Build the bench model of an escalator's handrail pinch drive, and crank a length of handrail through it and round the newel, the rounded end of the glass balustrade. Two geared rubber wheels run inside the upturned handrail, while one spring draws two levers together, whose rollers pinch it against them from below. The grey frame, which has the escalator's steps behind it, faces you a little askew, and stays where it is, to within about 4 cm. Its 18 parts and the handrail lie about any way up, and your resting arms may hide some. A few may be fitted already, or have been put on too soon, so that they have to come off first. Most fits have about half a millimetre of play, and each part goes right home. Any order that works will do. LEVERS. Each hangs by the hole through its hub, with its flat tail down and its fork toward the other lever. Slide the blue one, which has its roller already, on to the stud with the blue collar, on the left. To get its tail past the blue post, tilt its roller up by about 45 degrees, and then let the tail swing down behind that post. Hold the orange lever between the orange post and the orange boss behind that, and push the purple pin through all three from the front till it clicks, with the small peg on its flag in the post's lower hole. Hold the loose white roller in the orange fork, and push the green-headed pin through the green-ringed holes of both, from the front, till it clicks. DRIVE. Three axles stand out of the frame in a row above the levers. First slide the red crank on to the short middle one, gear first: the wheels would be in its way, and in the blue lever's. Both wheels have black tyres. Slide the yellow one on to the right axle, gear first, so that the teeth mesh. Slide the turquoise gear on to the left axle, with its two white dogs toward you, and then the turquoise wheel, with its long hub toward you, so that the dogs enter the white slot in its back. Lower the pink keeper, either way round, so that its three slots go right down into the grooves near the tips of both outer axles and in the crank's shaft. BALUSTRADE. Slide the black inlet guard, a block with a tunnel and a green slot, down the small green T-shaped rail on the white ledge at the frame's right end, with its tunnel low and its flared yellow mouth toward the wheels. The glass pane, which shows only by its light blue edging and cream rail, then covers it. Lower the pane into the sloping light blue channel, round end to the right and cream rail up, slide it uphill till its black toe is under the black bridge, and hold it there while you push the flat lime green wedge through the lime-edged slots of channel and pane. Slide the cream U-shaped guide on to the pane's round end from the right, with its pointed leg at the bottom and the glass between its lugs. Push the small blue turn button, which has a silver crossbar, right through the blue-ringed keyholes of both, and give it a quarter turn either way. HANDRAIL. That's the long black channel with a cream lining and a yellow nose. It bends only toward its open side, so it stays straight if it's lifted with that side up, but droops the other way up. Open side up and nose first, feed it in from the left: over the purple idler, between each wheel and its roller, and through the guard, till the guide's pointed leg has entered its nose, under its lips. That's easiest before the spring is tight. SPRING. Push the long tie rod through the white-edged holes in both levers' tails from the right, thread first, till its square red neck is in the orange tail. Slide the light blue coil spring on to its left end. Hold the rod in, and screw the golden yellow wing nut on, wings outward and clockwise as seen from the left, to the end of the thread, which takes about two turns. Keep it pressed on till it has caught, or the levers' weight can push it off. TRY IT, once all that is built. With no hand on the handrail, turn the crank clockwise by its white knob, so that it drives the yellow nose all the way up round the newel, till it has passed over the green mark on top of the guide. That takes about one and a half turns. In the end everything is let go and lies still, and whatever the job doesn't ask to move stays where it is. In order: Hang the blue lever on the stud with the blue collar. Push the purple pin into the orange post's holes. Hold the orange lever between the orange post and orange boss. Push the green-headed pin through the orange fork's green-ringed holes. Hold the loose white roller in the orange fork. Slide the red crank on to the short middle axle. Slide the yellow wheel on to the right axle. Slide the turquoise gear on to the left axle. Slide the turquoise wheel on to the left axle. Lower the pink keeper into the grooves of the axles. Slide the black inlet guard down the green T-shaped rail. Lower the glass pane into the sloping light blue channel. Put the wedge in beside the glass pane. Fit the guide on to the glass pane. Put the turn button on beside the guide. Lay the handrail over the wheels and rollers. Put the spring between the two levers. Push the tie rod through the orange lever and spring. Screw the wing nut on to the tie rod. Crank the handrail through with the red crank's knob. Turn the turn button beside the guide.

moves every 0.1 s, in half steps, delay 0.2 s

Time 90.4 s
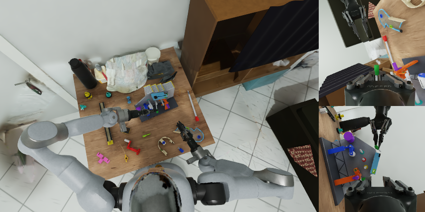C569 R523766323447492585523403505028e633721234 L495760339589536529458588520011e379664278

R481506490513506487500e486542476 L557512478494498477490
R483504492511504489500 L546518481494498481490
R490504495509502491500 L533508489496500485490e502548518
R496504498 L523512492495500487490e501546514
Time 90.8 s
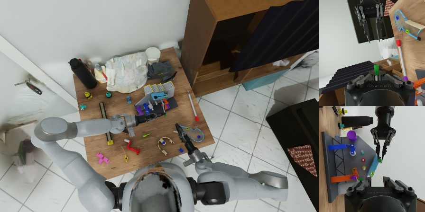C569 R520767320449488585513401494028e631728231 L506762334593523529472595514011e381676286

R498504500 L519514496497500488490
Re496510483 L517518496497502490490
Re496510479 L514514498499502492490
R502504500 L510510499499500494490
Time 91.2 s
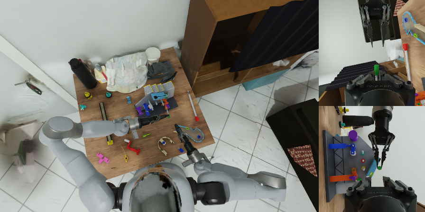C569 R519767320449487585510401491028e630730230 L511764333595514529482598512011e382684290

L510508497498500496490
L510508497498500496490
L510508497499500494490
L510510497499502494490
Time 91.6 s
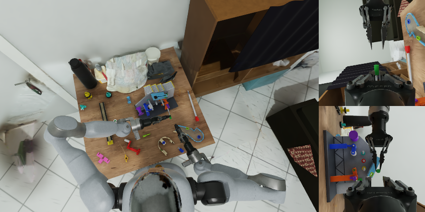C569 R519768319449487585510401491028e630731228 L514766332595511528486598510011e384689292

Re496508479 L506506501
Re496506481
hold
hold
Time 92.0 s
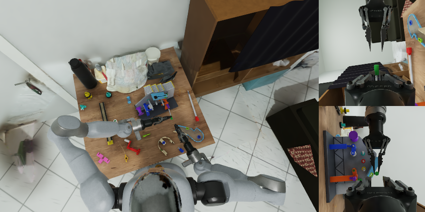C569 R519768319449487585510401491028e629731227 L515767331596508528489599510011e385692293

hold
hold
hold
hold
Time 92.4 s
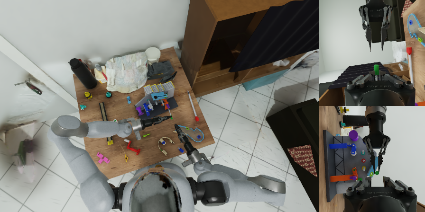C569 R519768320449487585510401491028e629731226 L515767332596508528489599510011e385692293

hold
hold
R495498513
R489494525500502500500
R487488531504502498500
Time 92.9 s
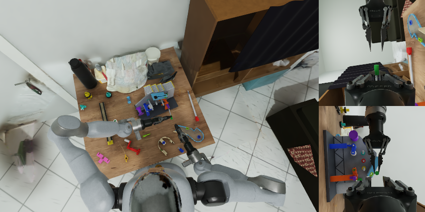C569 R519768320449488585510401491028e629732226 L515767332596508527489599510011e385692293

R487490529
R492494519e488522483
R492494515e486522476
R494498515
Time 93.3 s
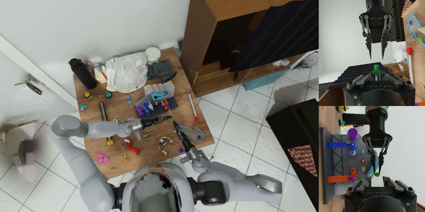C569 R517767325450487585509401490028e627736226 L515767332596508527489599510011e385692293

R494496515
R495496513
R495494513
R497496508e488516481
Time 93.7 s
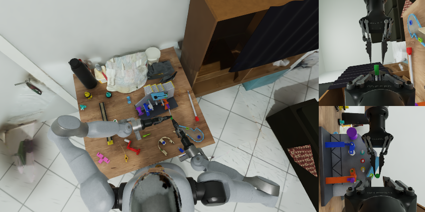C569 R515767328450487586509401490028e625739224 L515767332596508527489599510011e385692293

R495496508e486518476
R497500510
R497498510
R499496506500500500471
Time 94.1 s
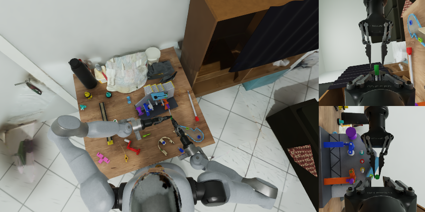C569 R514766329450487585509401490028e624742222 L515767332596508527489599510011e385692293

R500498502500500500471
R500498500500500500481e497504492
R500498500500500500489e497504492
R500498500500500500489
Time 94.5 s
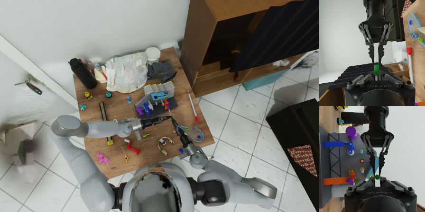C569 R514766330450487586509401490011e623743221 L515767332596508527489599510011e385692293

R500498500500500500489
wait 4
L500502498500500500518
L500502498500500500518
L500502500500500500515
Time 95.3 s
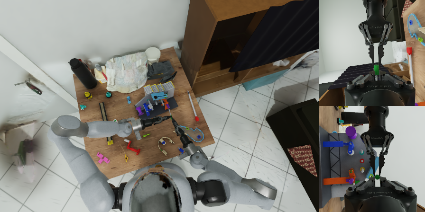C569 R514766330450487586509401490011e623743221 L515767332596508527489599510012e385692293

L500500500500498500505
hold
hold
hold
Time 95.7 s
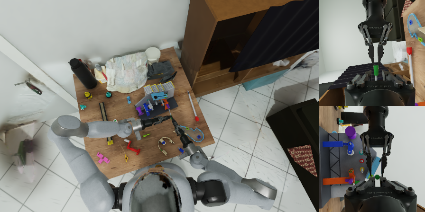C569 R514766330450487586509401490011e623743221 L515767331596508528489599510028e385692293

L478500498
L465498492
L461498490
L481496492
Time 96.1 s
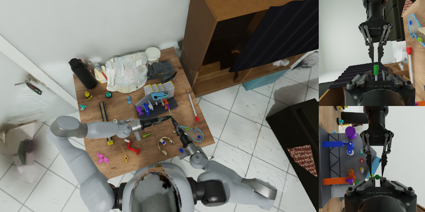C569 R514766330450487586509401490012e623743221 L512767331596508528489599510028e383691292

L485498494
L483496492
L481498494
L485498494
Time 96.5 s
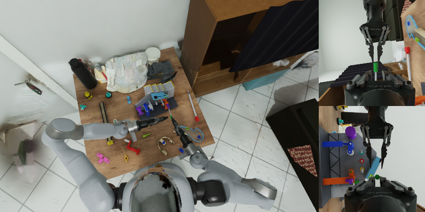C569 R514766330450487586509401490012e623743221 L507766330596508528489599510028e380690289

L488498495e485502486
L488498495e485504486
L488498495
L490498495
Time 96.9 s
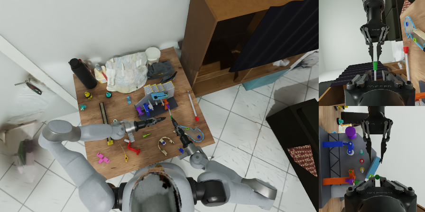C569 R514766330450487586509401490012e623743221 L505766329596508528489599510028e378690287

L492498497
L498498498
hold
hold
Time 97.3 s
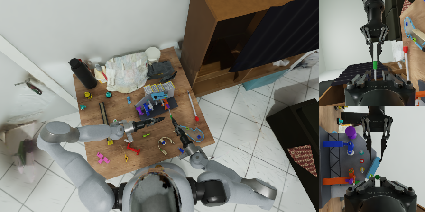C569 R514766330450487586509401490012e623742221 L503766329596508528489599510028e376690285

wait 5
R510512499495492491490 L471496509499496492500
R522522498490482483490 L442494518498490482500
R524516503494484483490 L442506520496488485500
R536516502492486485490 L444508516496488485500
R554526502485484486490 L438502519496484481500
